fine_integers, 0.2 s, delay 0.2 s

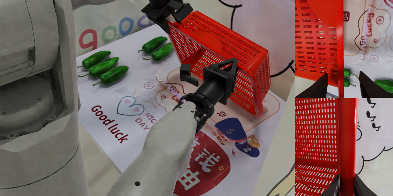R 584 -84 257, 97 17 17, -17 0 99, 19. L 584 143 263, 36 -16 -92, -93 0 -37, 44. Base. Head 0 61. Camera -76 -506 870, 47 54 -70, 75 -66 0
58446,-8362,25703,9818,12119,14002,1854,58439,14307,26344,-20413,21105,-5697,4351,0,0,0,0,10733

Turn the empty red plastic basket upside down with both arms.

58451,-8390,25698,9823,12125,13999,1230,58442,14067,26438,-20592,21260,-5557,1983,0,0,-4,0,10722
